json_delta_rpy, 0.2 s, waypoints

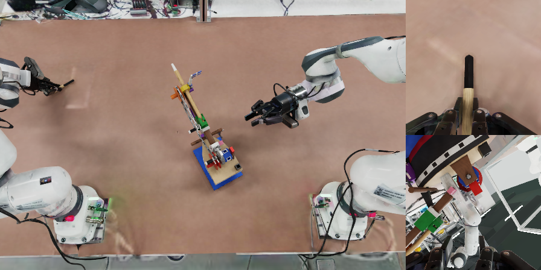R 267 -159 229, -46 89 1, -77 -40 50, 37. L 546 730 16, 31 -39 -87, -79 -61 0, 14. Camera -85 18 1042, 34 0 -94, -1 -100 -1

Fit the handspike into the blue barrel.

{"right": {"rotation": {"roll": -0.2, "pitch": 0.0, "yaw": 0.0}, "grip": 0.43}, "left": {"position": {"x": -4.8, "y": -10.7, "z": 54.5}, "rotation": {"roll": 2.0, "pitch": -1.9, "yaw": -3.3}, "grip": 0.00}}
